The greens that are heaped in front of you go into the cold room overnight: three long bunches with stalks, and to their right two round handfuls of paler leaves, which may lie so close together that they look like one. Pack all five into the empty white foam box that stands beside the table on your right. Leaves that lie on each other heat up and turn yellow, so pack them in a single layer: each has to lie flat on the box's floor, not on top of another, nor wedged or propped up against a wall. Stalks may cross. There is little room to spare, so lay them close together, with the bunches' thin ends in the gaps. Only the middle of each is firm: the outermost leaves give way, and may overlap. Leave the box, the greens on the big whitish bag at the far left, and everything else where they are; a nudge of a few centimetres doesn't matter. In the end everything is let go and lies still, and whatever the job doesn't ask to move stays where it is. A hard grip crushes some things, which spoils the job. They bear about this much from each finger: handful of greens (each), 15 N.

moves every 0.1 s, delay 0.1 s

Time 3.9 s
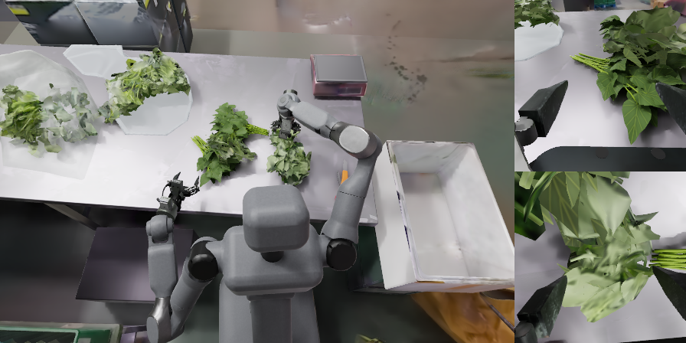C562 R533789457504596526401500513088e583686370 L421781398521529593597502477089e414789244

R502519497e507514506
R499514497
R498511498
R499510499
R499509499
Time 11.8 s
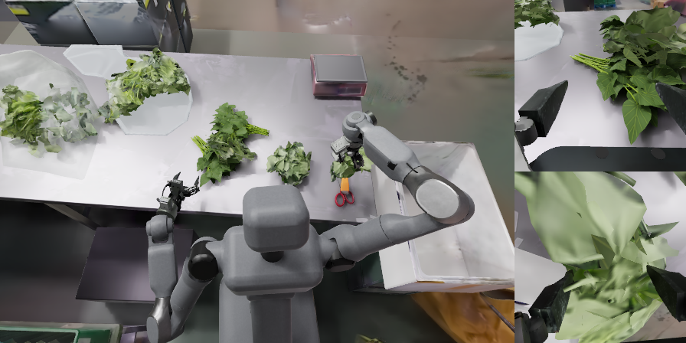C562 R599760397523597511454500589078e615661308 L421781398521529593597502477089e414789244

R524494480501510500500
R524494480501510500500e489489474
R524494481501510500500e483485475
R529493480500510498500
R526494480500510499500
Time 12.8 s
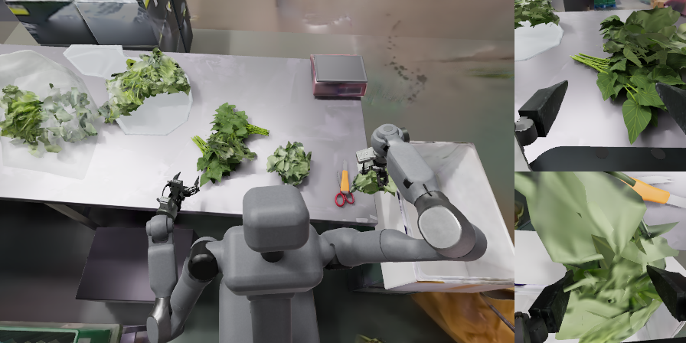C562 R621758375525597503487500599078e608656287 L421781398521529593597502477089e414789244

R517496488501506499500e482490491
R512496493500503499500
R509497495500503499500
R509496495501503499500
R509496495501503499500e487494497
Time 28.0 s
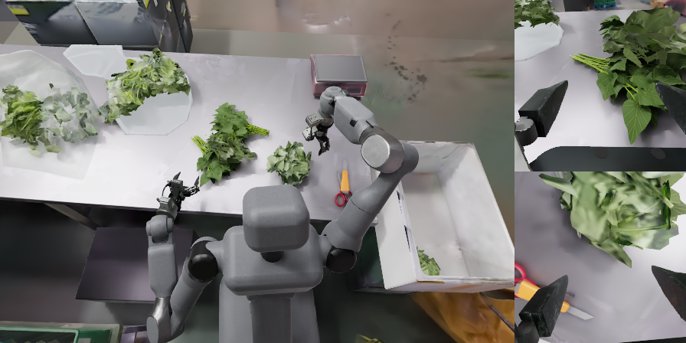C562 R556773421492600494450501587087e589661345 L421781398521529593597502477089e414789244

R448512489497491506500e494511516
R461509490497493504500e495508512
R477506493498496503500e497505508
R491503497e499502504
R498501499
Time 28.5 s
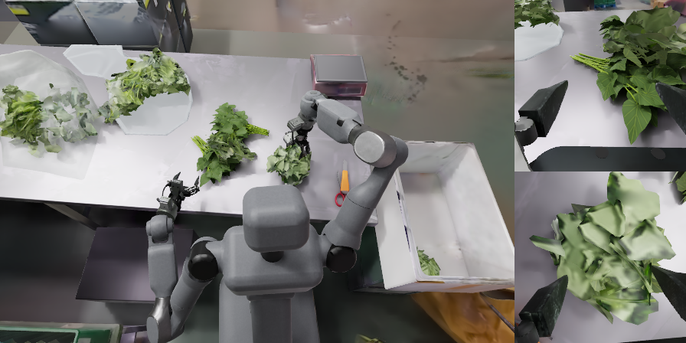C562 R539776418486599490442500581087e587665351 L421781398521529593597502477089e414789244

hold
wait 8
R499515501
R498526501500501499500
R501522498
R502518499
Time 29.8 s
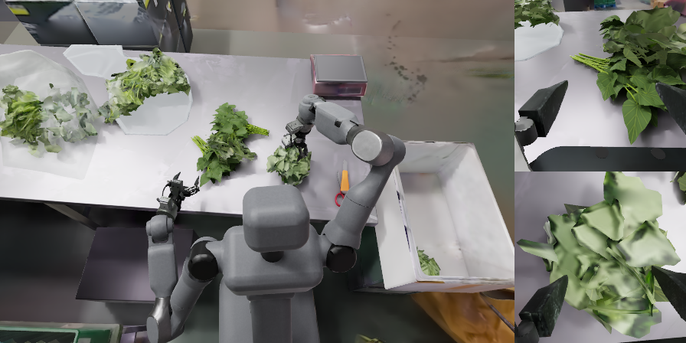C562 R538783418486598490442500582087e586667354 L421781398521529593597502477089e414789244

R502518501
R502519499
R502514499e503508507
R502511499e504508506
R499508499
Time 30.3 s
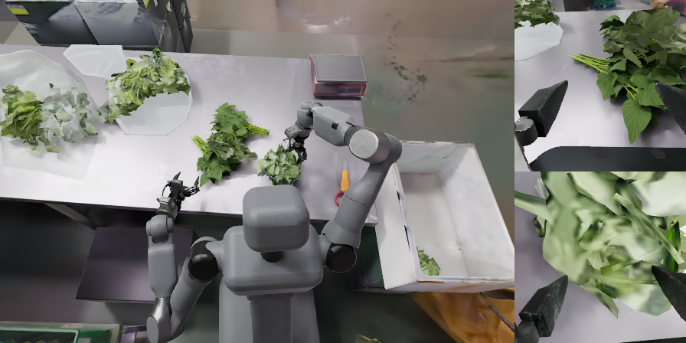C562 R538790418486599490443500582087e586670357 L421781398521529593597502477089e414789244

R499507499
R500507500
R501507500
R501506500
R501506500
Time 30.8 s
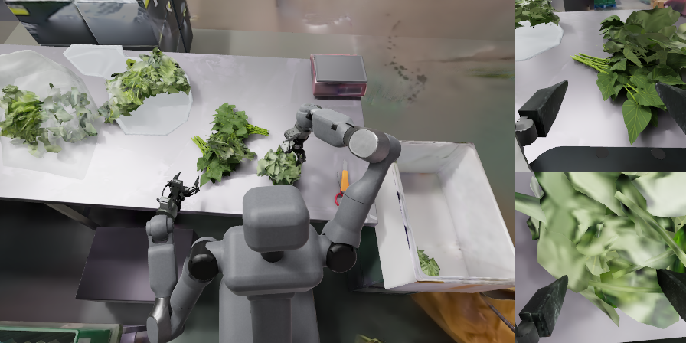C562 R538793418486599490442500582087e587671358 L421781398521529593597502477089e414789244

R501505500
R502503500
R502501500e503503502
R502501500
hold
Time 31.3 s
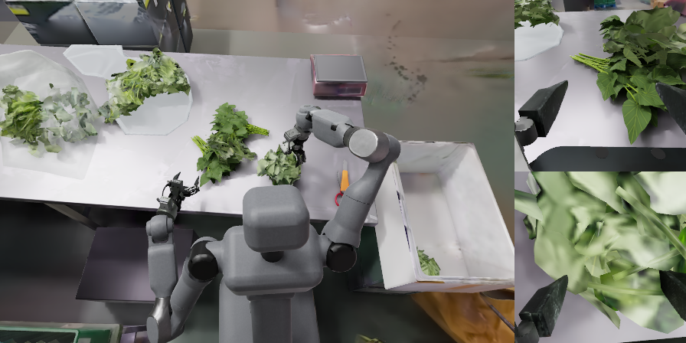C562 R538794418486599490443500582087e587672359 L421781398521529593597502477089e414789244

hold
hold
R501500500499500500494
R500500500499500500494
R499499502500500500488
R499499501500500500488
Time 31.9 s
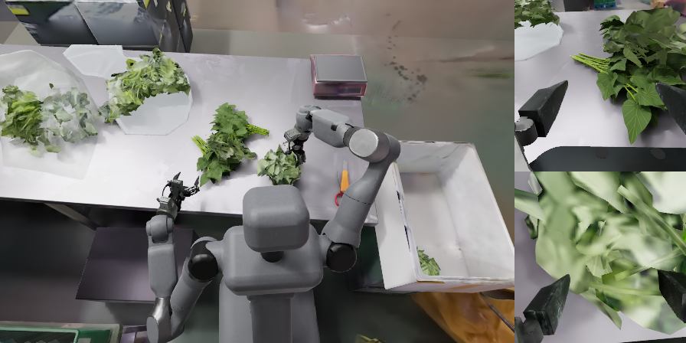C562 R538795418486599489442501582080e587672359 L421781398521529593597502477089e414789244

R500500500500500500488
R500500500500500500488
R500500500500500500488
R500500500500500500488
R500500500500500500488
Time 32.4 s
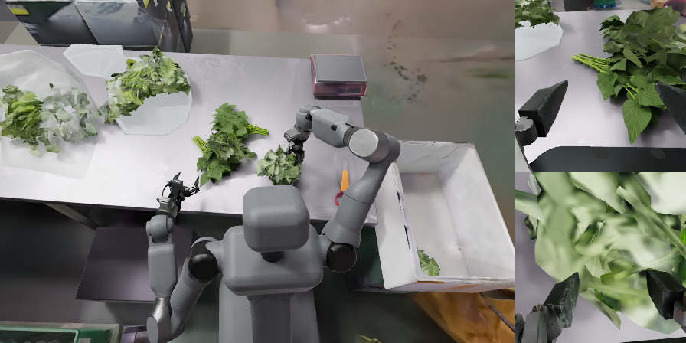C562 R538794418486599490442501582062e587672359 L421781398521529593597502477089e414789244

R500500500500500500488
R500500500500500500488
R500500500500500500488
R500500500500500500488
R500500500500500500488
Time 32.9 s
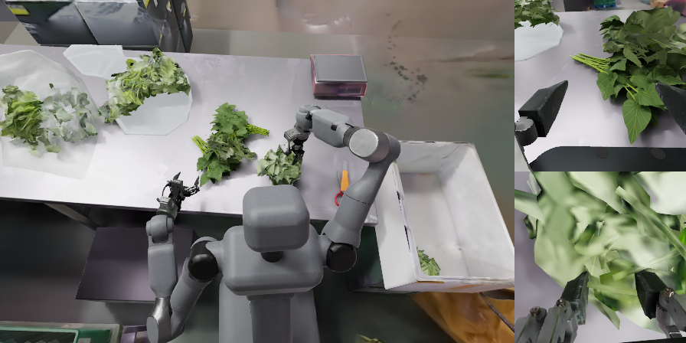C562 R538794418486599490442501582043e587672359 L421781398521529593597502477089e414789244

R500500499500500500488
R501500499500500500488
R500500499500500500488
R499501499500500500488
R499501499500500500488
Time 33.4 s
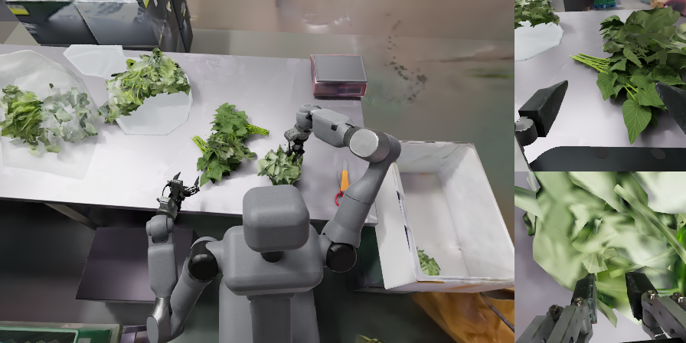C562 R538794419487599490443501582027e587672359 L421781398521529593597502477089e414789244

R499501499500500501488
R498501499500500501488
R499500499499500500488
R499500499499500500490
R500500500500500500492
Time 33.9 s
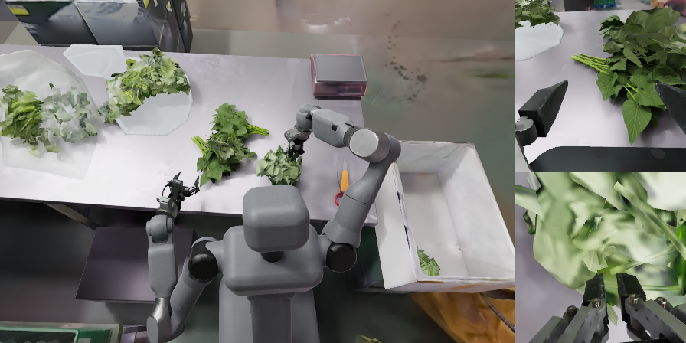C562 R538794418486599490443501582012e587672359 L421781398521529593597502477089e414789244

R500500500500500500494
R500500499500500500495
hold
hold
hold
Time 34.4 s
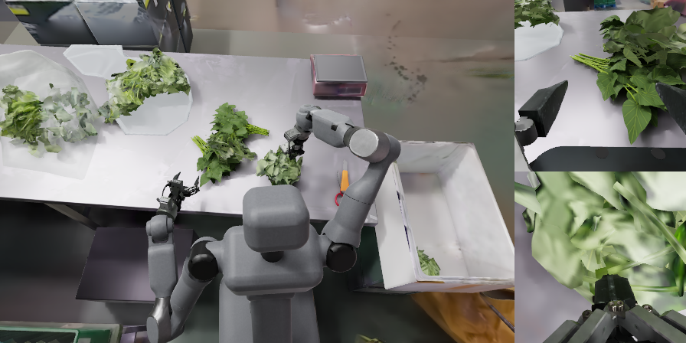C562 R538794418486599490443501582000e587672358 L421781398521529593597502477089e414789244

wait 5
R500487500500500500540
R499473500500500500540
R492467501504500497540
R488468500507501493540
R483476494508501490540
R484485493509501489530
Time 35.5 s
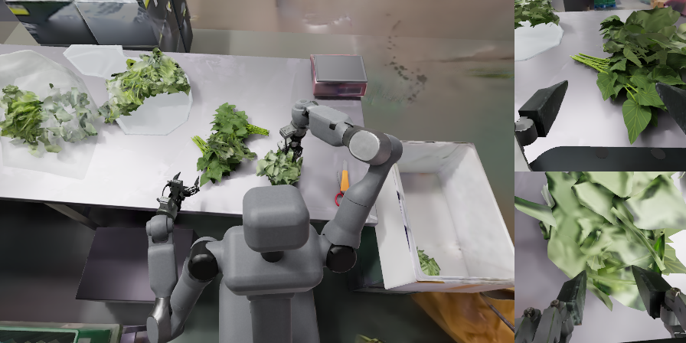C562 R535783416493600494444501583057e584666353 L421781398521529593597502477089e414789244

R485490493508500490516e485490492
R492494497504499495506e500500500
R491495497503499497509
R494497498503501496507
R492495498504500496505e496500501
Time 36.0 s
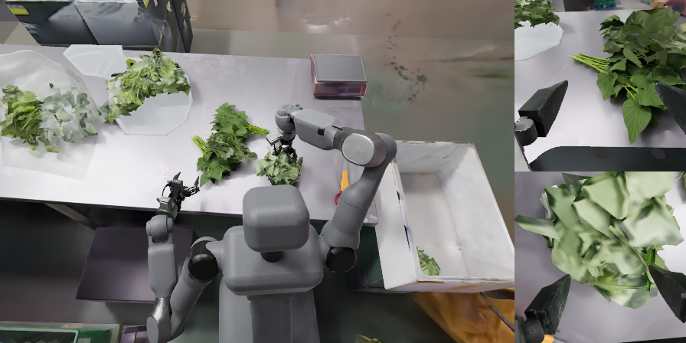C562 R529779413507600503445501584085e577661350 L421781398521529593597502477089e414789244

R494495500504501496500e502503503
R493497498502500498500
R493498498502500498500
R495498499502500497500
R494497500503500497500e500504505
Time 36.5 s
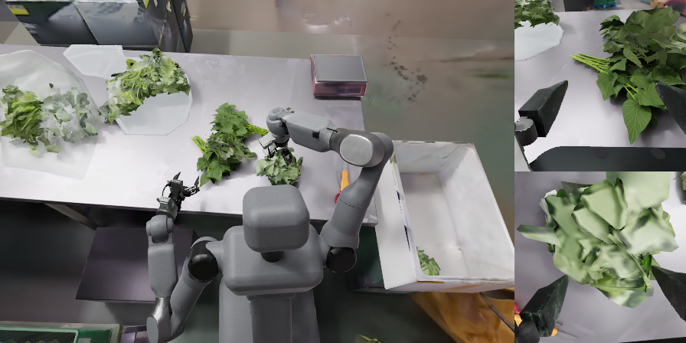C562 R527778412513599507446501584086e576661351 L421781398521529593597502477089e414789244

R497497501502500498500e506507507
R496500499
hold
R500500502
R501499502
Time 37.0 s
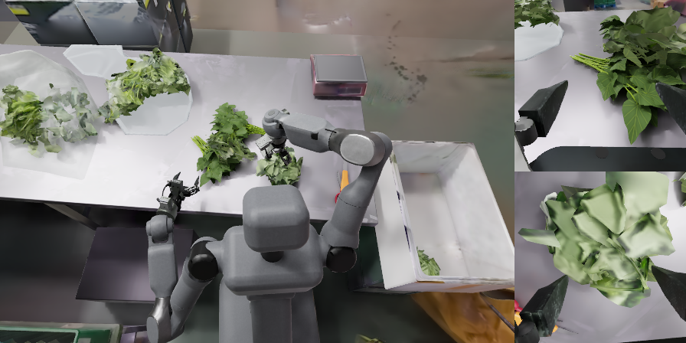C562 R526777412515599509446501584086e576662352 L421781398521529593597502477089e414789244

R501499502
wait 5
R501514501
R501526501
R503523497499501499500
R503519497e505513512
R501518500e507514513
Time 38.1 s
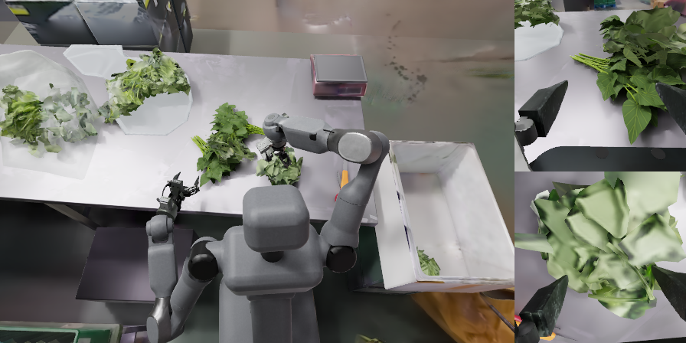C562 R527784413516598510447500585086e576665356 L421781398521529593597502477089e414789244

R499519497
R499513498
R499510498
R500510499
R501509499
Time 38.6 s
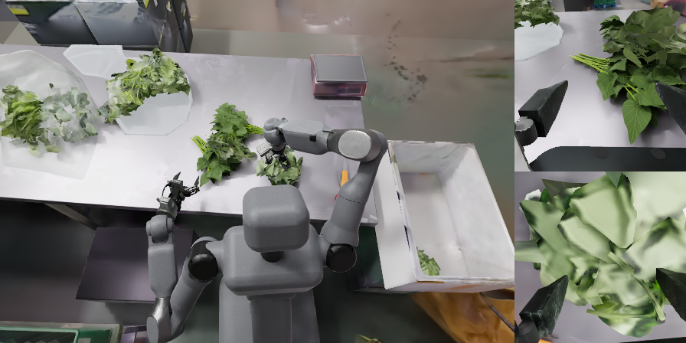C562 R526791413515598509447500585086e578669359 L421781398521529593597502477089e414789244

R501508499
R501507500e504507505
R501507499e505507506
R499507498
R499505498
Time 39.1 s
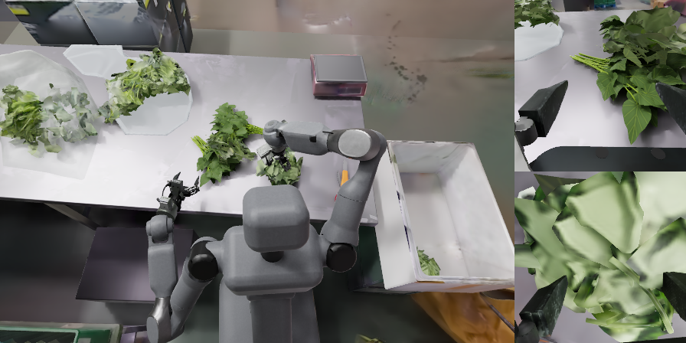C562 R527794413515598509447501585086e578672361 L421781398521529593597502477089e414789244

R499503499
hold
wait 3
R500501499500500500494
R500501499500500500494
R500500499500500500488
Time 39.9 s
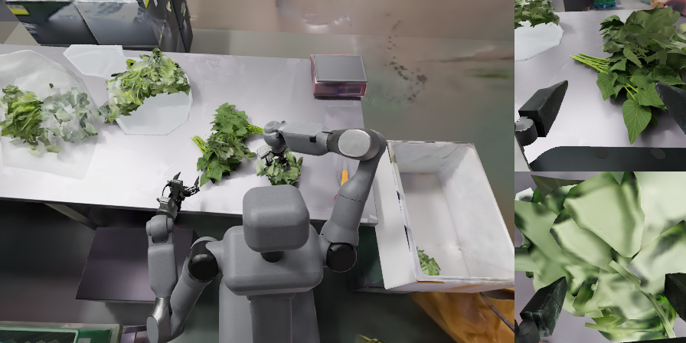C562 R527795413515598509447500585086e579672362 L421781398521529593597502477089e414789244

R500500499500500500488
R500500499499500500488
R500500499499500500494
R500500499500500500494
R500501499500500500494
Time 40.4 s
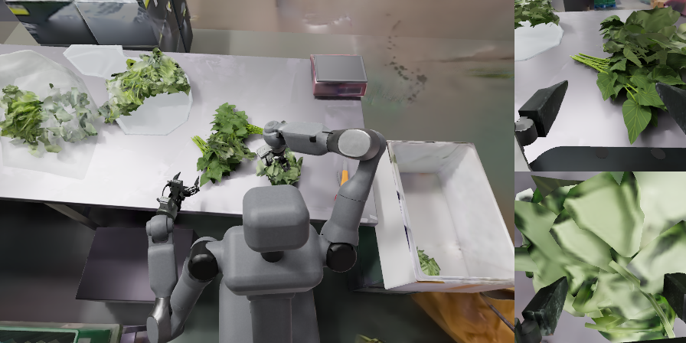C562 R527795413515598509447500585084e579672362 L421781398521529593597502477089e414789244

R500501499500500500504
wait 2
R500500499
R500499499
R500498499
R500497499
R500497500
R500496501
R500496501
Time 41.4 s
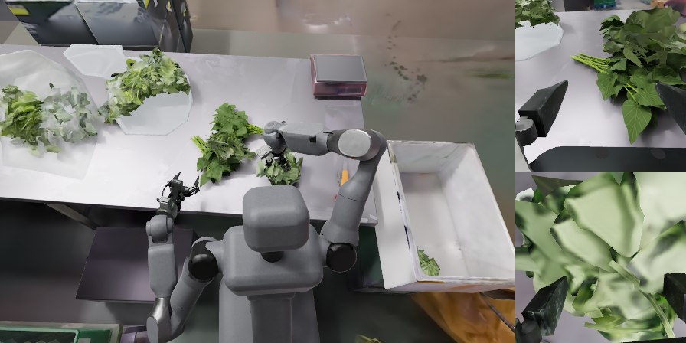C562 R527795412515598509447501585084e579672361 L421781398521529593597502477089e414789244

R500497503
R500497504
R500497504
R499497504
R500497503
R499497503
R499498503
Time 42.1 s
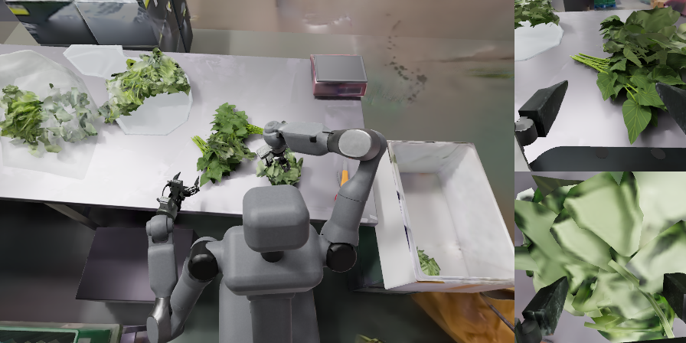C562 R527794412515598509447501585084e579672361 L421781398521529593597502477089e414789244

R500499502
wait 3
R500499500
R500498500
R500496500
R500494499
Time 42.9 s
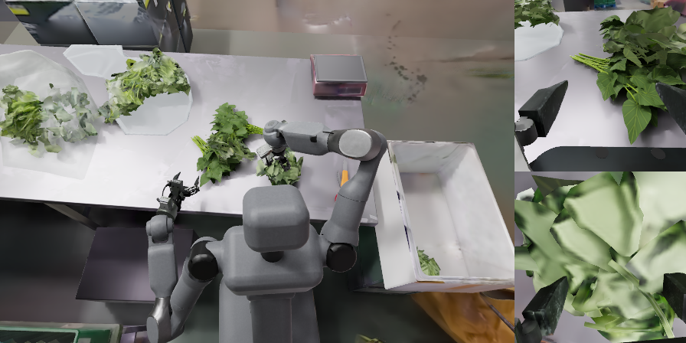C562 R527793413515598509447500585084e579671361 L421781398521529593597502477089e414789244

R499492500
R499490500
R500484500
R500480500
R503476500
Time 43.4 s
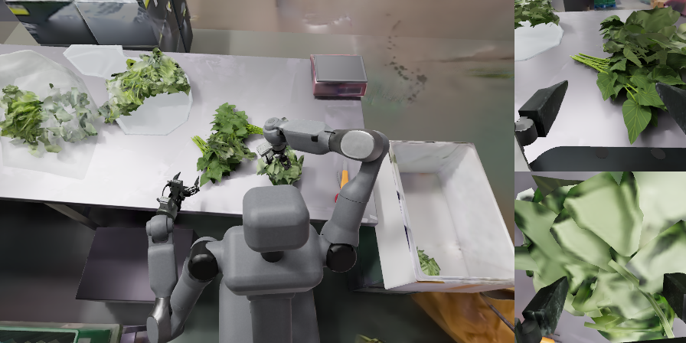C562 R527788412516598509447501584084e580669358 L421781398521529593597502477089e414789244

R505474498
R511475496500503501500
R514478493500504500500
R521483490500506500500
R525486488500507500500
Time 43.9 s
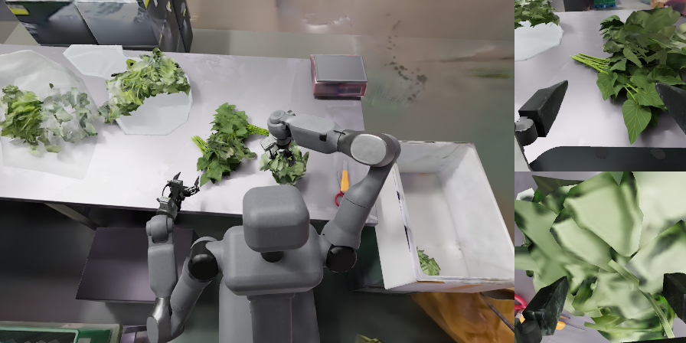C562 R532776410515598509450500587084e584664351 L421781398521529593597502477089e414789244

R528490487500508500500
R528492487500508500500e511487476
R529494486499507500500e508485474
R531493489500507499500
R530493487500507500500
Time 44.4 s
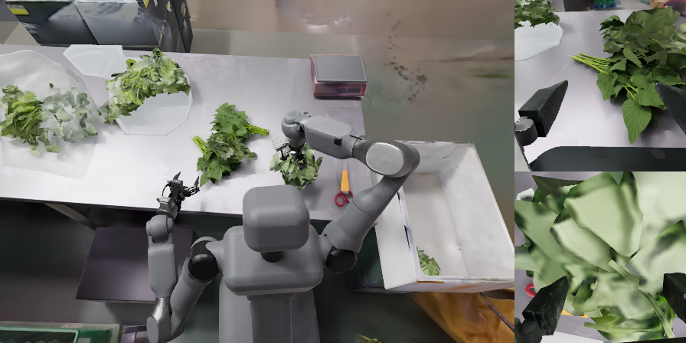C562 R546771403516598506463500593084e592659339 L421781398521529593597502477089e414789244

R529493486500507500500
R529493486500507500500e506489473
R529494487500507500500e502487471
R532493488500508499500
R530493487500508499500
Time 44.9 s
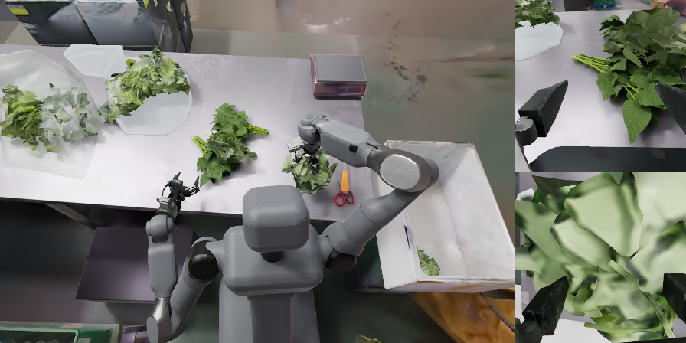C562 R560768395517598504474500597084e597655327 L421781398521529593597502477089e414789244

R529493486500507500500
R528493486500507500500e502492472
R529494486499508500500e497490472
R531493487500508499500
R530493486500508500500
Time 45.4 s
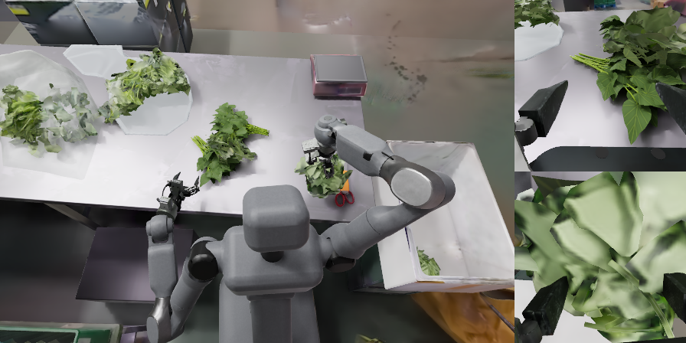C562 R572765389517598502485500599084e600653315 L421781398521529593597502477089e414789244

R529493486500507500500
R529493487500507500500e497494474
R528493486500507500500e492492474
R531493487500508499500
R529493486500508500500
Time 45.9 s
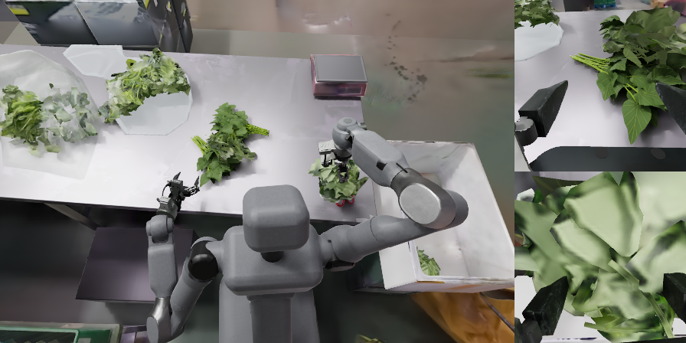C562 R586761382518598500497500600084e601651303 L421781398521529593597502477089e414789244

R529494486500508500500
R528494486500507500500e494497479
R528494486500507500500e490495480
R530493486500508500500
R530494486499508500500
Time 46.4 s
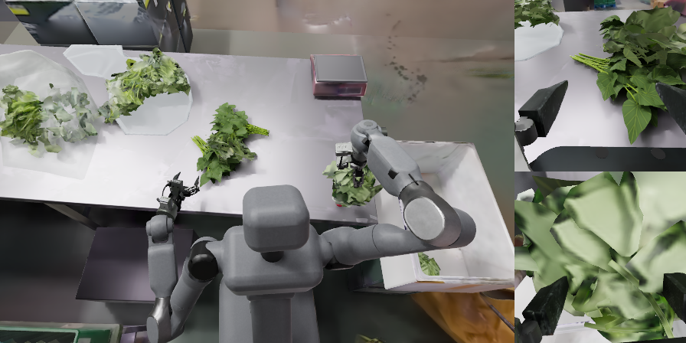C562 R599758375518598498509500600084e600651293 L421781398521529593597502477089e414789244

R529494487500508500500
R529494487500508500500e489496485
R529494487500508501500e485494487
R531494487500508500500
R530495486500508500500
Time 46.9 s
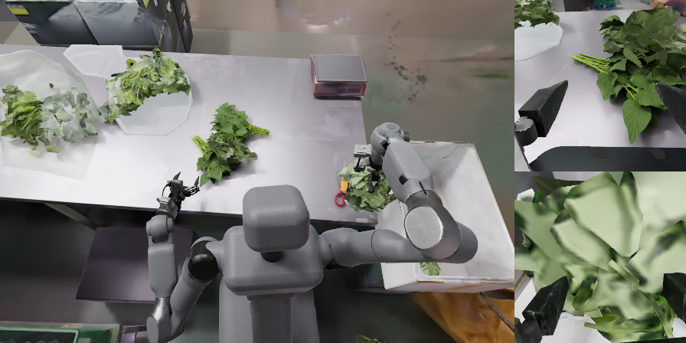C562 R615755367517599495523501597084e597650285 L421781398521529593597502477089e414789244

R530495486500508500500
R530495486500508500500e487495493
R529496486500508500500e484493496
R531496485500509499500
R530497485500509500500
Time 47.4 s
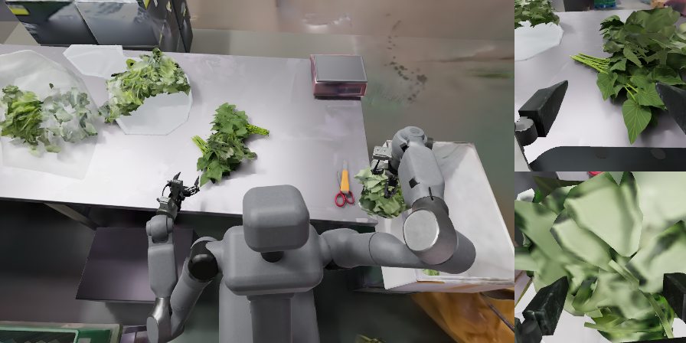C562 R627753360516599494534501594084e594650282 L421781398521529593597502477089e414789244

R530496486500508500500
R530497486500507500500e491496502
R530498486500507500500e489495505
R532498484499507499500
R531498485500506500500
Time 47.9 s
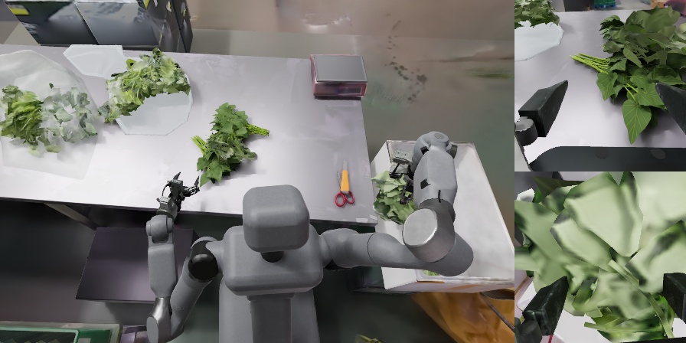C562 R641751353515599492545500589084e593649281 L421781398521529593597502477089e414789244

R527499486500505500500
R523499488500504500500e495497506
R518499491500503500500e492495509
R513498493
R510499494
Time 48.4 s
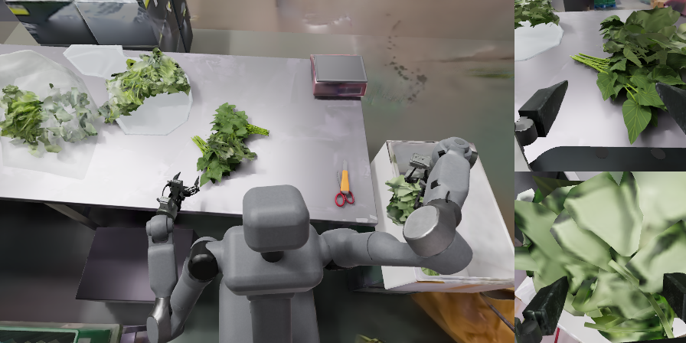C562 R652751347515599491550500586084e593649282 L421781398521529593597502477089e414789244

R510500495500502500500
R510500495e496497508
R509500495e494496509
R509499494499502499500
R507499496
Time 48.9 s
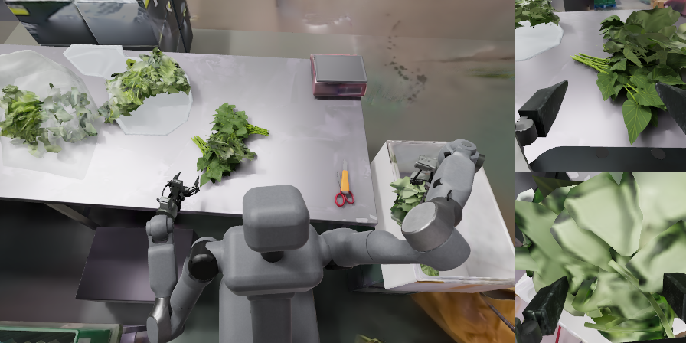C562 R656751345514599491552500585084e592648284 L421781398521529593597502477089e414789244

R506499497
R506500496
R506500496e496498507
R504500498e495497507
R503499498
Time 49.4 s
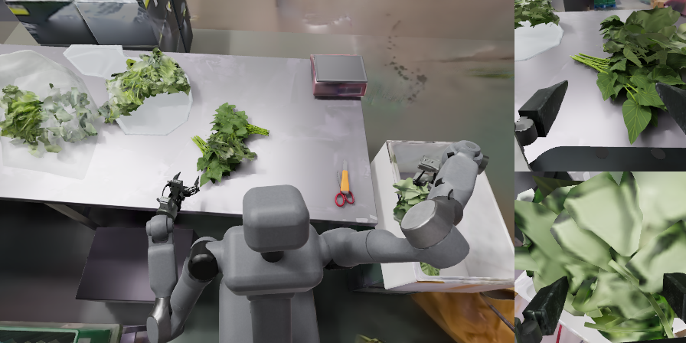C562 R658751344514599491552500585084e592648285 L421781398521529593597502477089e414789244

hold
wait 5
R504500498500501500500
R508500496
R514500493
R517500491500501500500
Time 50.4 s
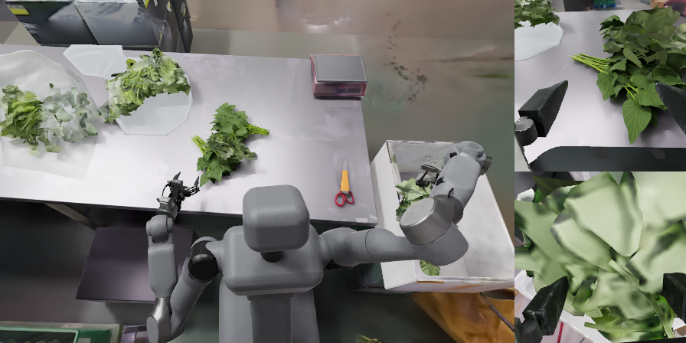C562 R661751342515598490553500585084e592648287 L421781398521529593597502477089e414789244

R522500489500502500500e505501506
R526500488e506502508
R529500486500503500500
R529501485
R529500485
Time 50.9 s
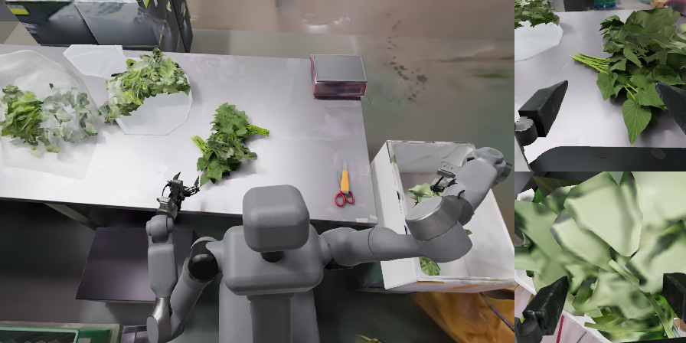C562 R672750337515598490556500583084e595649288 L421781398521529593597502477089e414789244

R529500486500502500500e511505508
R529500487e511504511
R530500485499502500500
R530500485499502500500
R530500485500503500500
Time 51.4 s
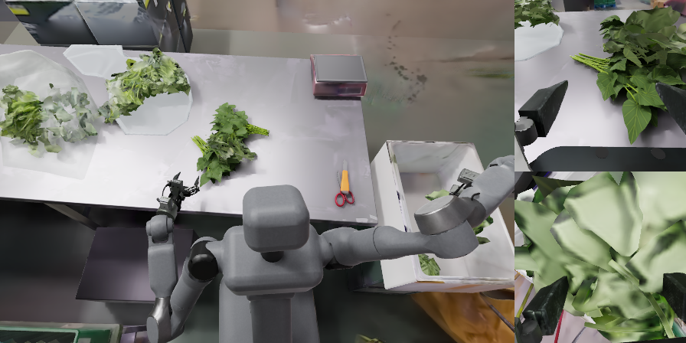C562 R687750330514598490557500582084e602652290 L421781398521529593597502477089e414789244

R529501486
R529501486e513508510
R528500486500502500500e513508512
R530499484499503499500
R530501485
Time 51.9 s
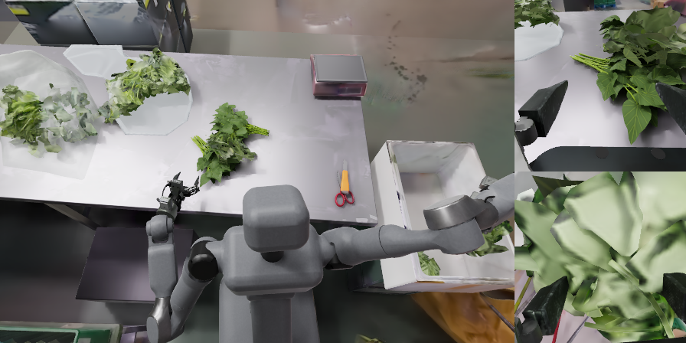C562 R701750322514599490560500580084e610656293 L421781398521529593597502477089e414789244

R529502486500502500500
R528505486
R528508487500502500500
R525513487
R523516488500502500500
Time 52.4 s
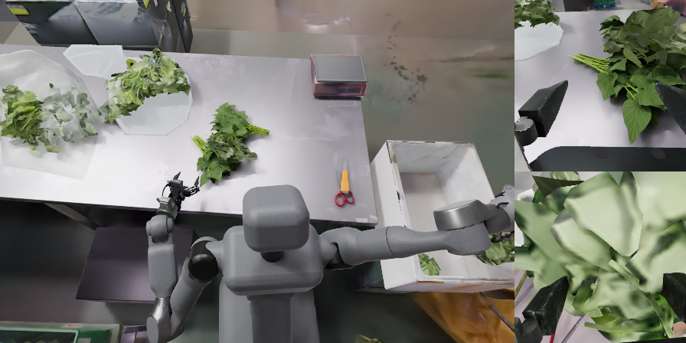C562 R714752315514598489562500579084e619664294 L421781398521529593597502477089e414789244

R518521491
R515523493
R510526494
R508527495
R504527496
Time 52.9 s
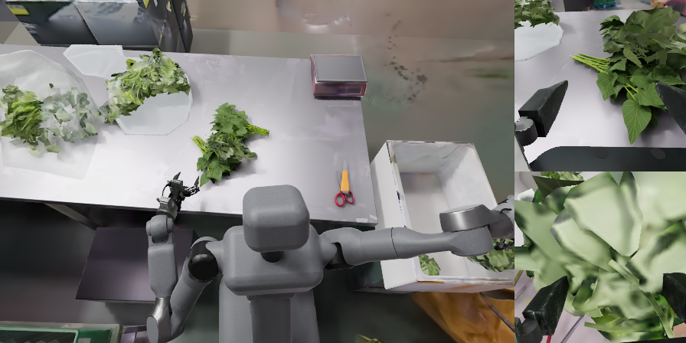C562 R722763311514598489563500578084e627671294 L421781398521529593597502477089e414789244

R501528497
R499528498
R499529498
R499529498
R498529498
